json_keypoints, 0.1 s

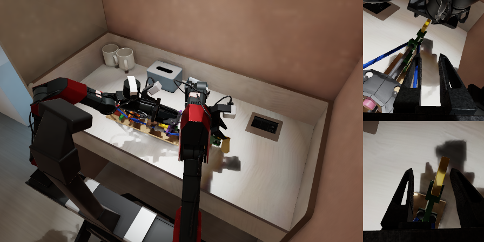R 397 -254 134, 32 -56 -76, -91 -41 -8, 40. L 330 -82 193, 39 -89 -23, -84 -44 32, 17. Camera -192 -428 854, 57 35 -74, 52 -85 0
{"right": {"points": [358.0, -187.0, 225.4, 423.8, -241.9, 136.3, 369.5, -266.4, 131.3]}, "left": {"points": [283.8, 25.2, 219.8, 314.6, -90.3, 198.7, 345.6, -74.0, 186.9]}}

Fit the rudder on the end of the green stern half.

{"right": {"points": [352.4, -180.7, 245.8, 426.2, -232.1, 160.8, 371.7, -255.9, 149.5]}, "left": {"points": [283.6, 25.4, 219.7, 314.4, -90.2, 198.6, 345.5, -73.8, 186.8]}}
